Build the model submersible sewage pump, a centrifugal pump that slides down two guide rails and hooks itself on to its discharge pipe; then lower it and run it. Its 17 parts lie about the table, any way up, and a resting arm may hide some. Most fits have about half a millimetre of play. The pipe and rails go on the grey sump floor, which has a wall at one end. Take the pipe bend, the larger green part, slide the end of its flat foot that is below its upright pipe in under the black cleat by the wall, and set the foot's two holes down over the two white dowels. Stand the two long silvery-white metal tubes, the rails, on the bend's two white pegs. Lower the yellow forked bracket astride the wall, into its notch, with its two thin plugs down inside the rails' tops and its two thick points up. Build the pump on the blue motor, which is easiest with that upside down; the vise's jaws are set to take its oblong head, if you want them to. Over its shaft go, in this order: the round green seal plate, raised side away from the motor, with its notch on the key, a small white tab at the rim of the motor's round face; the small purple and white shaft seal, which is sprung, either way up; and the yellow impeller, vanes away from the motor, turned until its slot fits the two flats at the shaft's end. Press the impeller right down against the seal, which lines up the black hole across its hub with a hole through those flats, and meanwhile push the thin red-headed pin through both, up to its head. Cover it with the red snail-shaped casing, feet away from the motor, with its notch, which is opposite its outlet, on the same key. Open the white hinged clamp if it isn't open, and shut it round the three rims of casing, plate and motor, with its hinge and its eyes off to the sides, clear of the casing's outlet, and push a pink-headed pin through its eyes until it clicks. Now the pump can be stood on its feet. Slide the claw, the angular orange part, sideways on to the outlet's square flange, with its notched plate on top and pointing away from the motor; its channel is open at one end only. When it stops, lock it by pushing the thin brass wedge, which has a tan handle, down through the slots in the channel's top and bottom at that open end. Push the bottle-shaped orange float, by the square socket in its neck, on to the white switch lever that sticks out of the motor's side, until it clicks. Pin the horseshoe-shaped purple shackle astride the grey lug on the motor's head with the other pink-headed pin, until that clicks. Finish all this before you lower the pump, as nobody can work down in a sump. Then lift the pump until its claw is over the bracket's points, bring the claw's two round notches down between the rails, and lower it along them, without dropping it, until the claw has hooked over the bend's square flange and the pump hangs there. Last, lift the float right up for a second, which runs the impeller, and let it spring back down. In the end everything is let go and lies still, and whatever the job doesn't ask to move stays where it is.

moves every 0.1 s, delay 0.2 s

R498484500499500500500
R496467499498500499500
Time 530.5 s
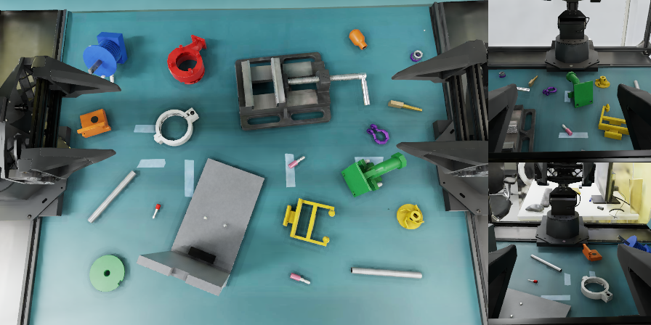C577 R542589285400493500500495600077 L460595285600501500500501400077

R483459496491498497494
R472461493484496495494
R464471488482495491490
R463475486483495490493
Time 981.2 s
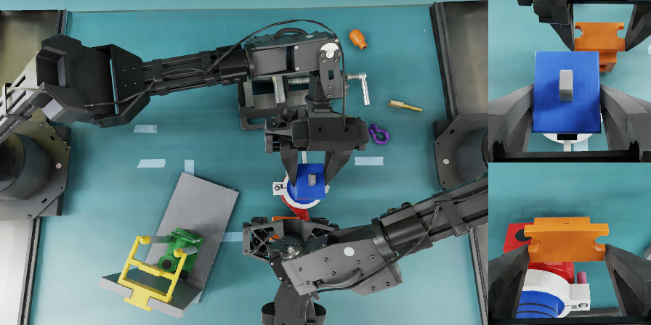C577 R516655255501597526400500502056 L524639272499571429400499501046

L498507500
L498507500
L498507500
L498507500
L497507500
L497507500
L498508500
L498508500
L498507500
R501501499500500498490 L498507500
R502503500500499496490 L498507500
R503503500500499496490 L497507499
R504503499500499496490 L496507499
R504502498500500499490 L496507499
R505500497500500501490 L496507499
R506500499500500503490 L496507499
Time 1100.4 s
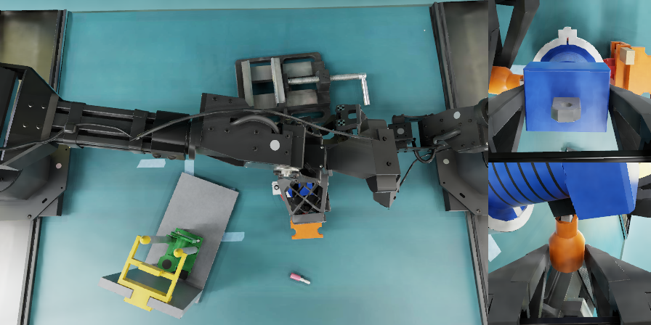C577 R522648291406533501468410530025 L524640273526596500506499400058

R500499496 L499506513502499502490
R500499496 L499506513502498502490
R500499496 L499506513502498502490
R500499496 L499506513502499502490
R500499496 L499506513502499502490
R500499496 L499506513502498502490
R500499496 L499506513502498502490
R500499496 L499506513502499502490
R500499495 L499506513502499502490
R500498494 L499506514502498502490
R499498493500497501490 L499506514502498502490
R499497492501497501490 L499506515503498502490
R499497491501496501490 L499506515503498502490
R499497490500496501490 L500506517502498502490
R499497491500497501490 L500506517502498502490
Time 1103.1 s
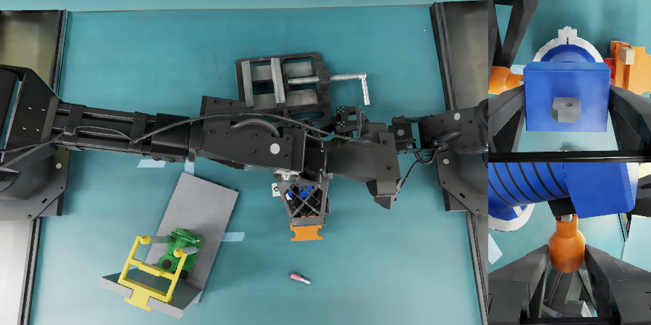C577 R522648290406533500468410530025 L524640272526596500505499400058

R499498495 L500506517502498502490
R500499497499498500490 L500506515502498501490
R500500500499499499490 L500506513
R500501503499500498490 L500506512
R500500503 L500505511501498501490
R500500503 L499506509
R500500503 L499506509
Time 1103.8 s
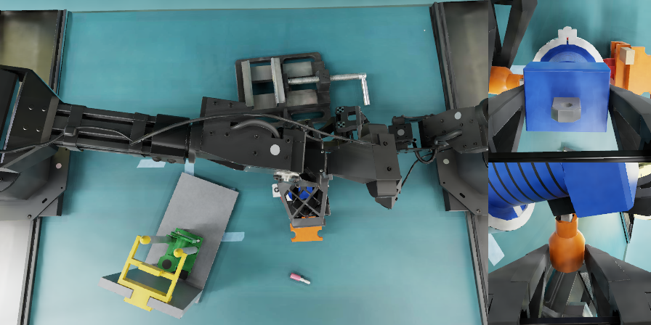C577 R522648290406534498467411531025 L524640272526596500505499400058

R500500503 L499506509
R500500503 L499506509
R500500503 L500505509
R500500503 L500505509
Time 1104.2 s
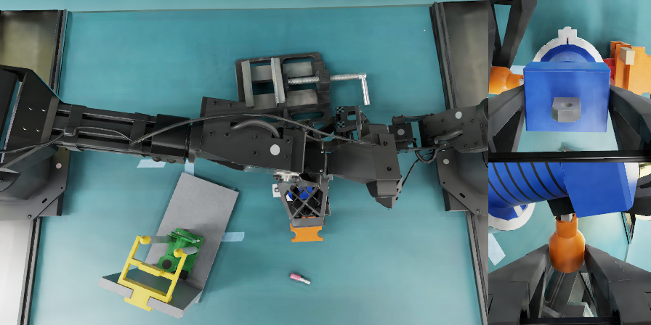C577 R523648290406535498466411531025 L525640272527596500505499400058

R500500503 L499506509
R500500503 L499506509
R500500503 L500505509
R500500503 L500505509
R500500503 L499506509
R500500503 L499506509
R500500503 L500505509
R500500503 L500505509
R500500503500501500517 L499506509
R500500503500501500517 L499506509
R499500504499501500512 L500505509
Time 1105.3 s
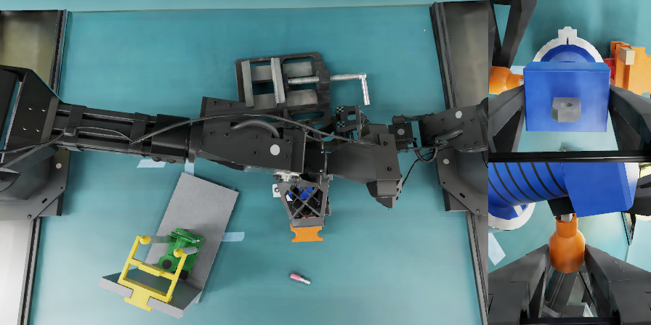C577 R523648290406535498466411530027 L525640272527596500505499400058

R499500508 L500505509
R499500507 L499506509
R499500507 L499506509
R499500505 L499505509
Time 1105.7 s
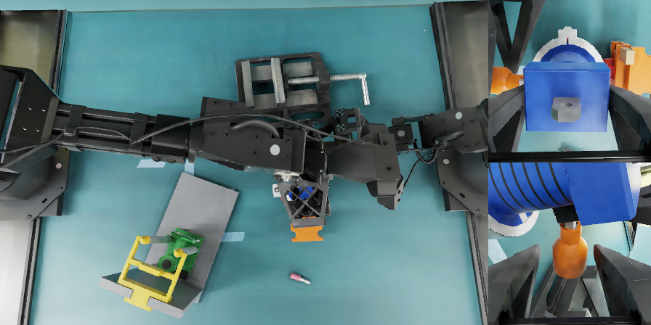C577 R523648288406535496465411530041 L525640272527596500505499400058

R500500503 L499505509
L500505509
L499505509
L499506509
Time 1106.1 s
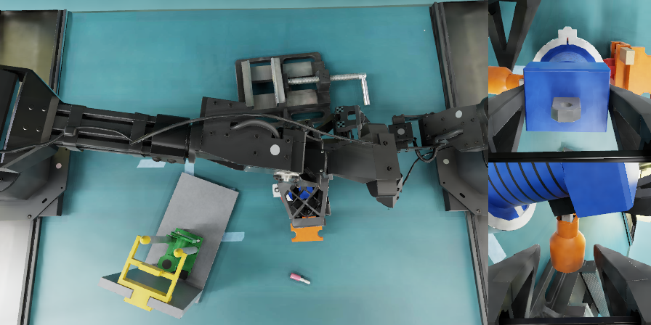C577 R523648290406535497466411531041 L525640272527596500505499400058

L500505509
L500505509
L499506509
L499506509
L499506509
L499505509
L499505509
L499505509
L499505509
L500504506
L500502504500500501490
L499502501
L499501500
L499501500500500500515
L500501501500500500515
L501500501500500500511
L503496499
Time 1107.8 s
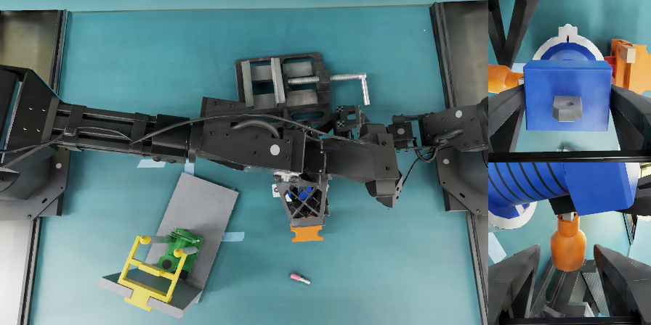C577 R523649290406535497466411531041 L524640272526597500506499400060

L504494498
L504493497
L504493497
L503495498
L503496498
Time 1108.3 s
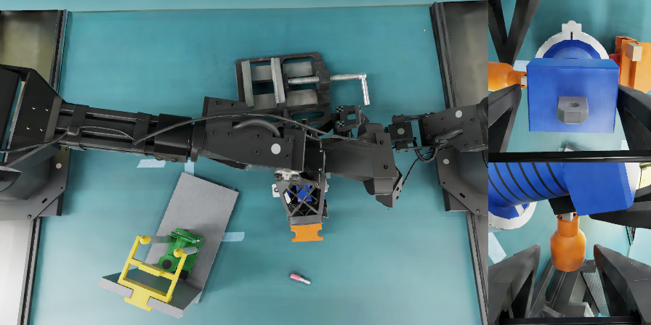C577 R523649290406535497466411531041 L523641273524597501506499400071

L502497499
L500498499
hold
hold
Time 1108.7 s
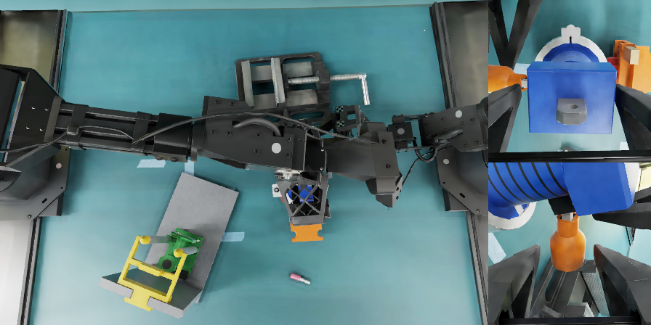C577 R523648290406535497466411531041 L524641273525597500506499400071

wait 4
R506498498
R511496498
R523493498
R533492499
R525481505501501502500 L498493500
R513472513502503505500 L496486500
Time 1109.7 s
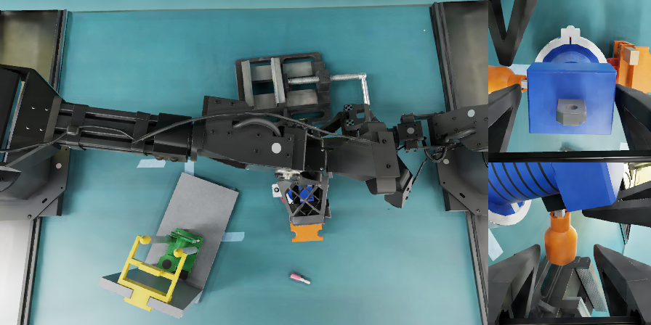C577 R526645289406533497467411531041 L524641273526597500506499400071

R506478512501503505500 L496485499
R495473519502505507500 L496475499
R486466526503507510500 L494466499
R485463533503509511500 L496469500499504497500
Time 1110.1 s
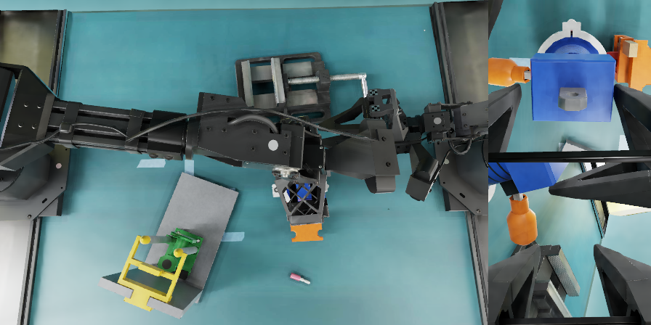C577 R530635293404526501475408530041 L523638273524597500506499400071

R490468535503510510500 L499478501497508495500
R494472536503510509500 L501488503496510494500
R497482524502507506500 L500495507497505496500
R504488526502508504500 L501499509497505496500
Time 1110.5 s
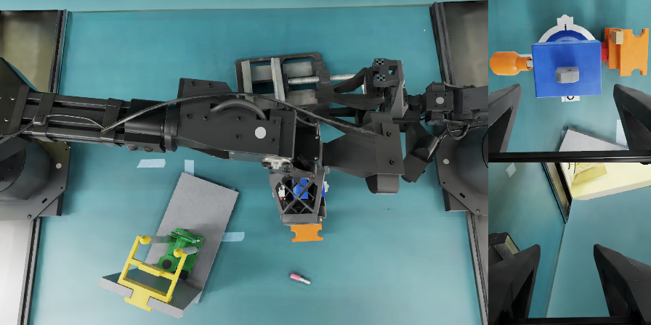C577 R526624303402514511489405529041 L521629272528596497498497400071

R510490531502510503500 L501501508496508496500
R514490540502513503500 L501500508495511495500
R510494528501509502500 L501500507496506497500
R514498527501509501500 L501500507495506496500
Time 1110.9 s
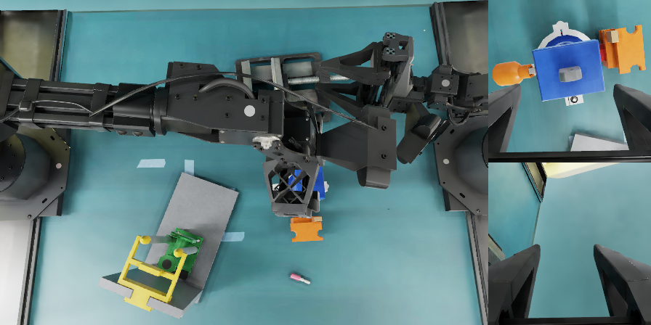C577 R528619313403509522498404527041 L521628273532594490486494401071

R518501529501511500500 L501501506495509496500
R524503536500514500500 L501501507494511495500
R518504525500510499500 L500501506496506497500
R519505525500510499500 L501501507495506496500
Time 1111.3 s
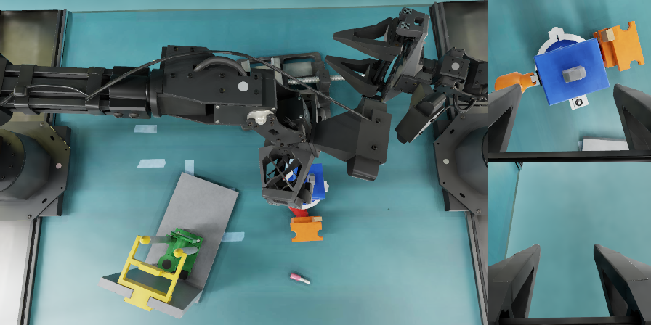C577 R532616323406506534504403526041 L522628274535592481473490404071

R522506527500511499500 L501500505495509495500
R528507534500514499500 L501501506494511495500
R520506524499510499500 L501501507495506497500
R523508521499510498500 L501501506495506497500
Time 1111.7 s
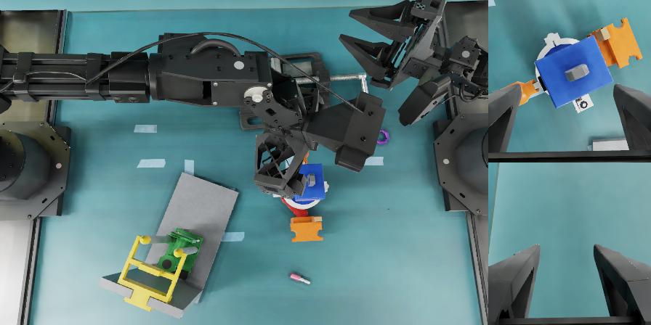C577 R538616331410505544507403525041 L522628275537589474463488408071

R528509521499511498500 L500503505495509496500
R535511526498514498500 L500504505494511496500
R525510518499510498500 L500505505495506498500
R527512509498509498500 L500506505494506498500
